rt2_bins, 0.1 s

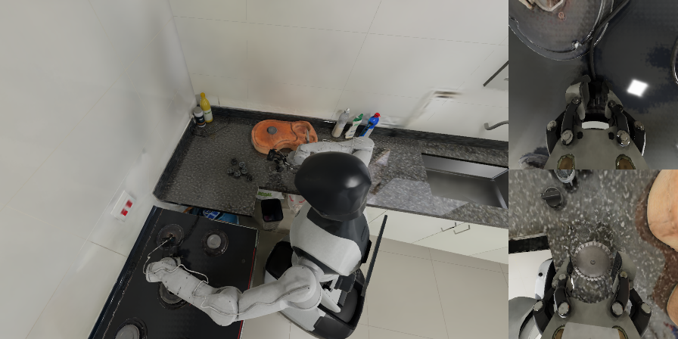R 387 -317 66, 55 13 -82, 21 -98 -2, 73. L 564 406 -13, 24 -29 -93, -77 -64 0, 19. Camera 122 380 1201, 27 -46 -85, -85 -53 1

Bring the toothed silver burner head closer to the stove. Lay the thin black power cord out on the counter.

0 139 145 131 128 126 130 136 128 128 128 129 128 128 255
